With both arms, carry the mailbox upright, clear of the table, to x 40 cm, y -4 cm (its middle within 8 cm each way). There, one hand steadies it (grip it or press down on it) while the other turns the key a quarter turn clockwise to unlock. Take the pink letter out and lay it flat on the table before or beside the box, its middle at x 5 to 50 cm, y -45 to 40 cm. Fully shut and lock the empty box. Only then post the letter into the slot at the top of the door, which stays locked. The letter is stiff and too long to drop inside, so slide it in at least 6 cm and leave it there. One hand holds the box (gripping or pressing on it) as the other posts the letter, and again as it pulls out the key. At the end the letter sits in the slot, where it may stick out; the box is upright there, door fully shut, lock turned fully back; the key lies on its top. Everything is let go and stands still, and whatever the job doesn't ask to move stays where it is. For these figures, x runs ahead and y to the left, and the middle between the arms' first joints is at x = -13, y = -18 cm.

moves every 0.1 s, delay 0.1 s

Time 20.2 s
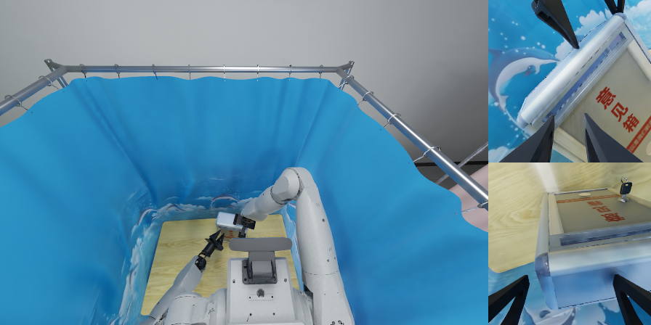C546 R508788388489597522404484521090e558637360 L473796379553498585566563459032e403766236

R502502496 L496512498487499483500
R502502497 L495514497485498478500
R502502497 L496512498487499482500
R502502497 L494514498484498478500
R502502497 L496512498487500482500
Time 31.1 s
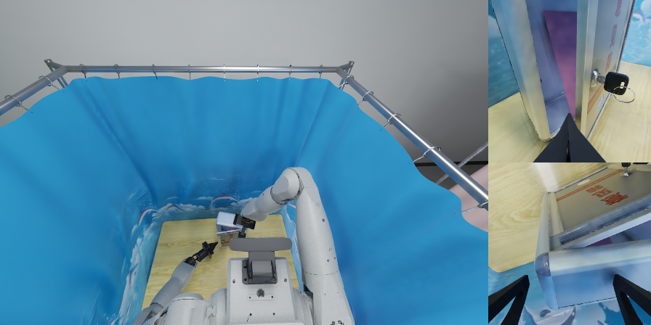C546 R508788388489597523404484521090e558637360 L467831375574510567567501426000e403768247

R501503496 L526500460501491499500
R501503496 L525502458499490499500
R501503496 L525499463500490498500
R501503496 L523498469501490499500e523502461
R501503496 L510498485501493499500e518503475
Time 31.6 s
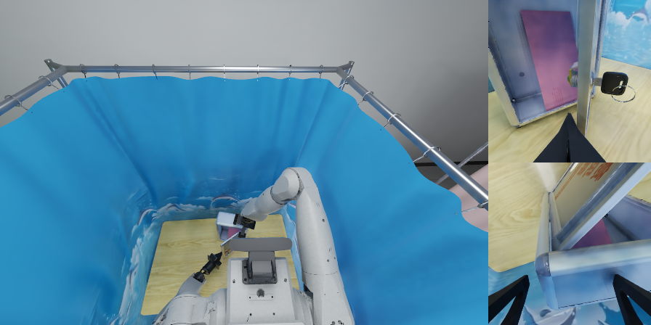C546 R508788388489597523403484521090e558637360 L478833358560511579579501439000e408768233

R501503496 L498497498501495498500
R501503496 L488497519502494499514
R501503496 L481499534502492500513
R501503496 L489499541502490500532
R501503496 L497498544502487500523
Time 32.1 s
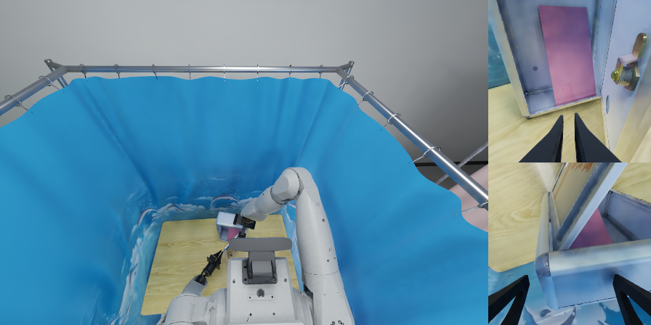C546 R508788388489597523403484521090e558637360 L472835366549511586587500451023e415771231

R501503496 L502497536502489499524
R501503497 L504497528501493499514
R501503496 L501496515501496500507
R501503496 L499496507
R501503496 L500496502
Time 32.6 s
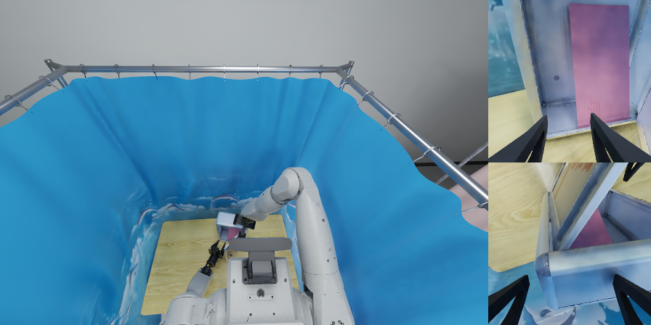C546 R508788388489597523403484521090e558637360 L472834378538510592592500462047e423777237

R501503497 L501497500
R501503496 L501497500
R501503496 L501497500
R501503496 L501498500
R501503496
R501503496
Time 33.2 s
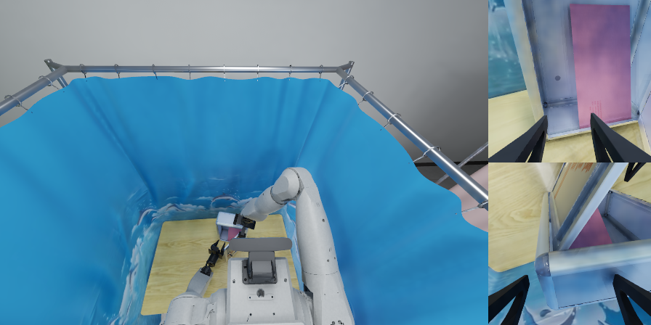C546 R508788388489597523403484521090e558637360 L472834378538509592592500462047e424777238

R501503496
R501503496
R501503497
R501503496
R501503496 L510499510
R501503497 L520499519500501500500
R501503496 L527498532
R501503496 L529495542501500499500
R501503497 L527495546
R501503496 L527497545501499499500
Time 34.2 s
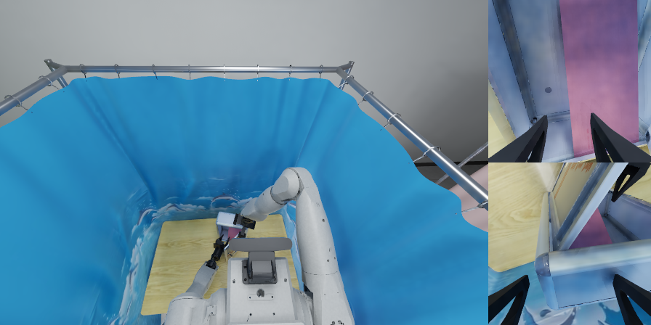C546 R508788388489597523403484521090e558637360 L481834392538509592592501462047e429781247

R501503496 L528498524500508500500
R501503496 L529499505500518500500
R501503496 L523500496500523500500
R501503496 L515504495499522501500
R501503496 L507501490500519501496
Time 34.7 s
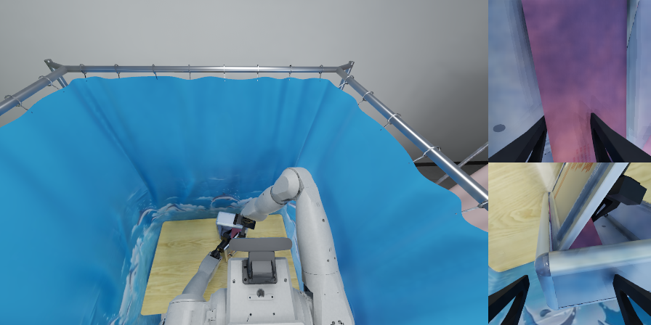C546 R508788388489597523403484521090e558637360 L495836395563510577577499437047e430782260

R501503496 L502499485501517501500
R501503496 L496500483501516500488
R501503496 L493502484500516501490e485494508
R501503496 L493502488499514501483
R501503496 L494500491500512500488
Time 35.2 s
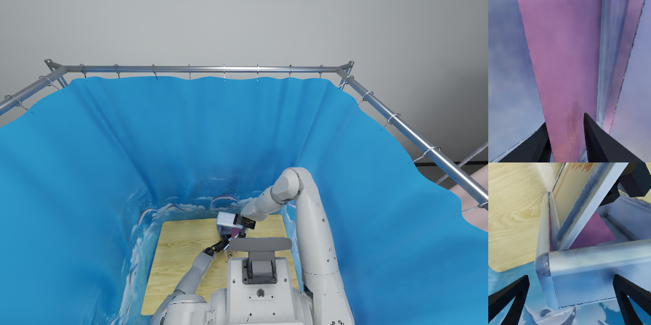C546 R508788388489597523403484521090e558637360 L496836386583510554555499416025e422779265

R501503496 L493497504501506500475
R501503496 L492499512500502501481
R501503496 L497499508500500500495
R501503496
R501503496
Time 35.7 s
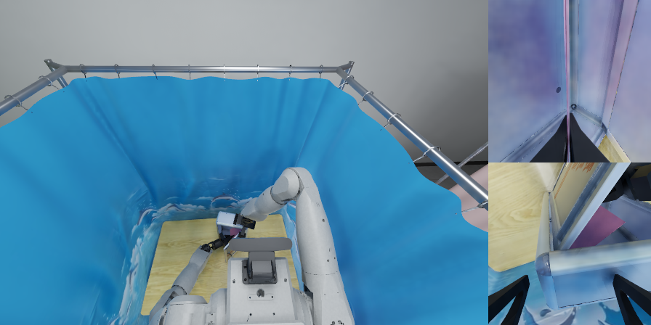C546 R508788389489597523404484521090e558637360 L493834388586509550550501413002e420778269

R501503496
R501503496
R501503496
R501503496
R501503496
R501503496
R501503496
R501503496
R501503496
R501503496
R501503496 L500493500
R501503496 L500485500
R501503496 L490482492500497500499
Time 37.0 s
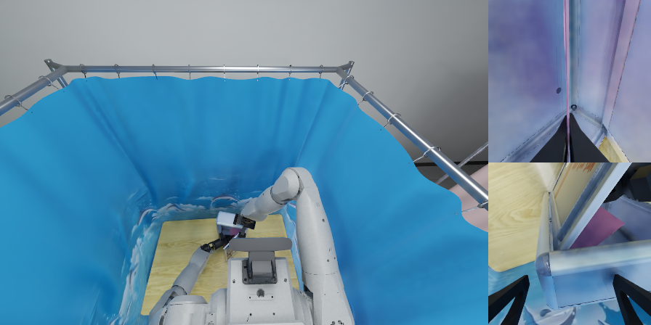C546 R508788388489597523404484521090e558637360 L494832388586509550550501413001e418778266

R501503496 L480486482500495500500
R501503496 L465497466501494499499
R501503496 L458506456502494497499
R501503496 L455509451502494495499
R501503496 L455510451502494495499
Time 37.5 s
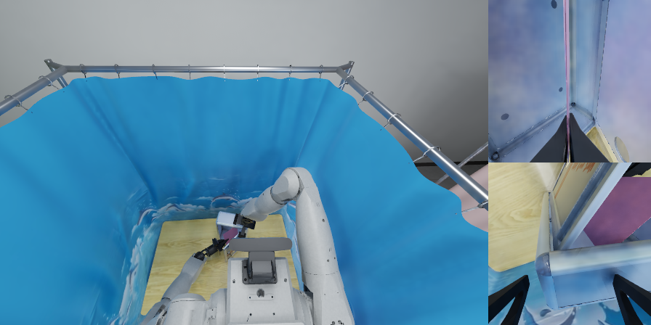C546 R508788388489597523404484521090e558637360 L479828374581502559559501419001e410773251

R501503496 L454503453501494498499
R501503496 L453498455500494500499e481478454
R501503496 L451490456498493502499e477470451
R501503496 L450487454496492504499e473462449
R501503496 L454486450498495508499e470457452
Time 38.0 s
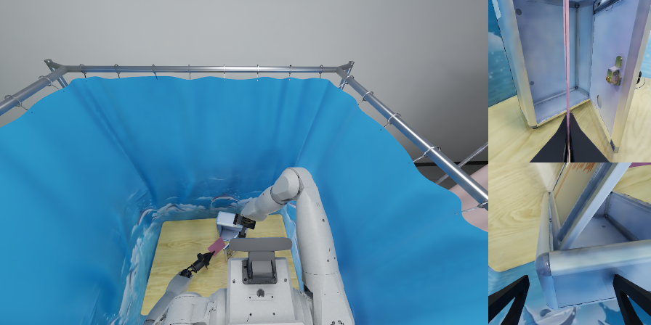C546 R508788388489597523404484521090e558637360 L459826356574501568568500426001e402763232

R501503496 L455487447499496511499e471454452
R501503496 L469494449507503520499e479462461
R501503496 L485499451515510527499e489472467
R501503496 L505508455522517532499e503487474
R501503496 L518513462526521534500e514500479
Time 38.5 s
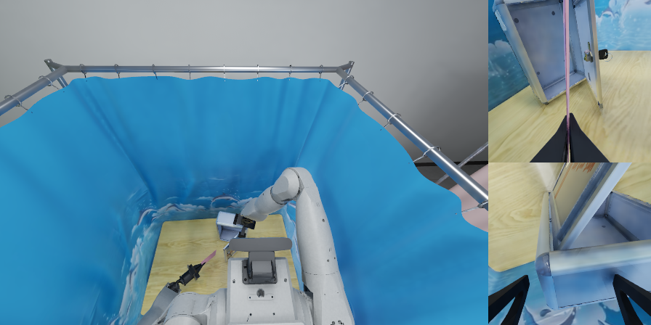C546 R508788388489597523404484521090e558637360 L449826337576515564558530424001e396752218

R501503496 L526516468529524537500e522507480
R501503496 L530516469533526540499e523508480
R501503496 L531518468536529544500e518503481
R501503496 L534521464539532549499e509497483
R501503496 L538524459542535553499e499490487
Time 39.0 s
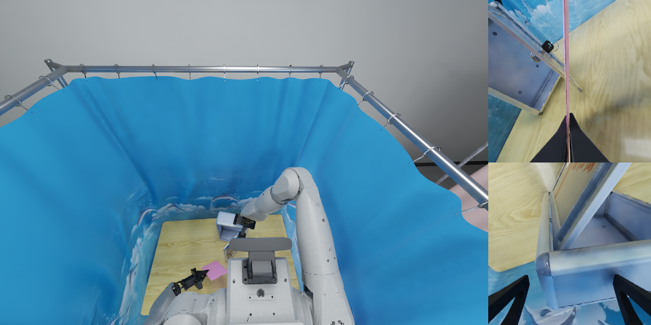C546 R508788388489597523404484521090e558637360 L457831328581531550517569430001e400752213

R501503496 L540525458546538557500e491485490
R501503496 L539522460545538554499e487483494
R501503496 L537519462543537551499e484482496
R501503496 L528511472536531540499e486485498
R501503496 L521504481528524528499e489489499
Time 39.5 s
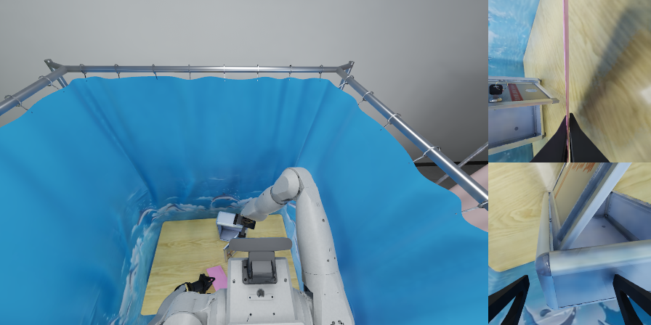C546 R508788388489597523404484521090e558637360 L466840318573554541463582457001e399749210

R501503496 L514499488519516517499e492492500
R501503496 L507497495509508507499
R501503496 L500498500502502502499
R501503496
R501503496
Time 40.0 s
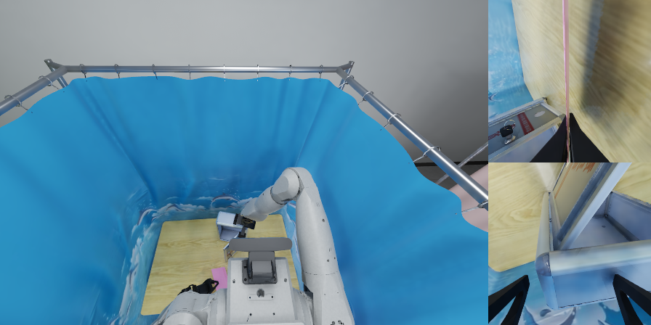C546 R508788388489597523404484521090e558637360 L470839315571559539446581477001e397747210

R501503496
R501503496
R501503496
R501503496
R501503496
R501503496
R501503496
R501503496
R501503496 L500508499
R501503496 L500516499501499500500
R501503496 L499519498
R501503496 L502515499
R501503496 L501510499500499500514e498502506
R501503496 L500505500500499500511e495500507
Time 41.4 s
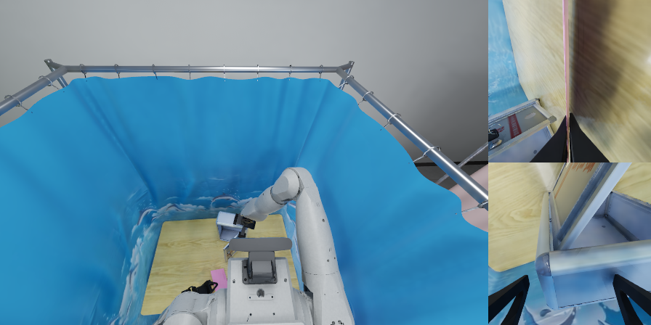C546 R508788388489597523404484521090e558637360 L469846315570559541445581477004e397749211

R501503496 L497507497500501499518
R501503496 L492511497500501500511
R501503496 L492516498500500501510
R501503496 L496518496500500500505
R501503496 L485512491
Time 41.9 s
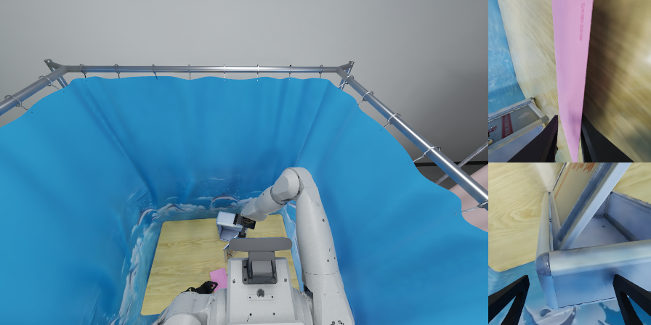C546 R508788388489597523404484521090e558637360 L466851313570559541445580477025e395748213

R501503496 L474504488e482485504
R501503496 L472499488e478480505
R501503496 L474499488
R501503496 L488499492
R501503496 L498501495
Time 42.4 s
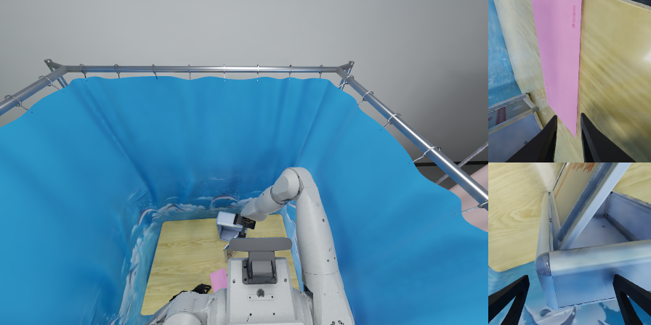C546 R508788388489597523404484521090e558637360 L455851310569559541444580478025e390744215

R501503496 L502501497
R501503496 L502500498
R501503496 L502500498
R501503496 L502500498
R501503496 L501501498
R501503496 L501501499
R501503496
R501503496
R501503496
R501503496
R501503496
R501503496 L509493505495497490500
R501503496 L517487510491493481500
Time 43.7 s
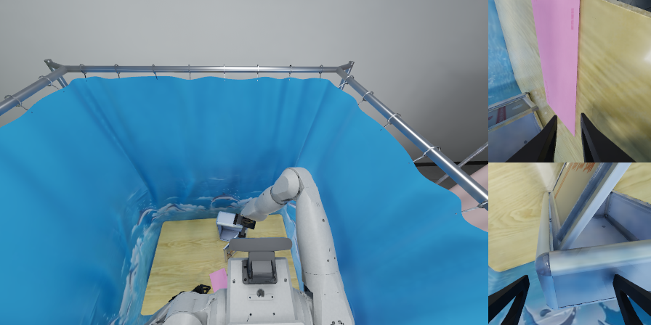C546 R508788388489597523404484521090e558637360 L457850309572556540450583474025e391745215

R501503496 L526479519487489470509
R501503496 L533473526485485463509
R501503496 L535472528483483462510e520525508
R501503496 L537474526482483463507e518522510
R501503496 L535476525478480467509
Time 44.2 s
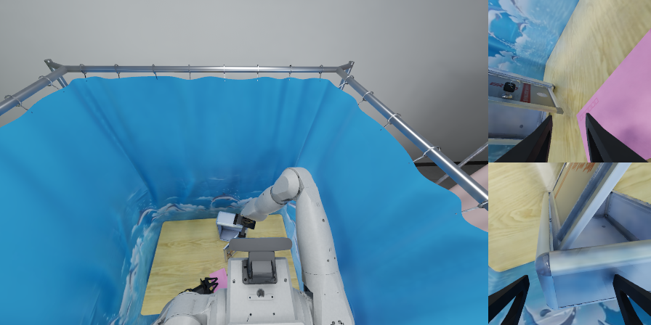C546 R508788388489597523404484521090e558637360 L474838318584518551516582445039e400754215

R501503496 L530477532475476472506
R501503496 L534476530470472474508
R501503496 L538476529464469476505
R501503496 L540477526459468476507
R501503496 L542477525457467476506
